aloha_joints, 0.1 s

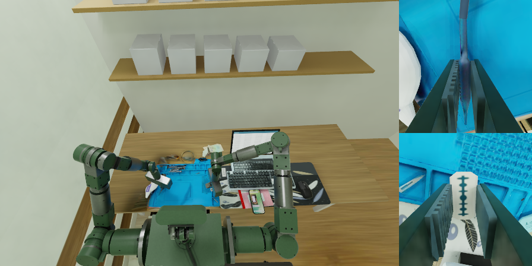R joints 27 86 -29 -107 112 58 -14, 304 -137 47, 0 1 -100, 97 23 0, 20. L joints -65 102 75 -129 -11 -25 -165, 324 195 48, -1 0 -100, -39 -92 0, 10. Camera -78 -70 1114, 62 1 -78, -1 -100 -3
[-1.143, 1.783, 1.316, -2.253, -0.197, -0.435, -2.877, 0.11, 0.471, 1.498, -0.512, -1.869, 1.949, 1.010, -0.243, 0.23]

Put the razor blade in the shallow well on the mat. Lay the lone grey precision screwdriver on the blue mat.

[-1.154, 1.826, 1.362, -2.342, -0.404, -0.359, -2.890, 0.00, 0.505, 1.541, -0.570, -1.922, 1.948, 0.926, 0.022, 0.00]
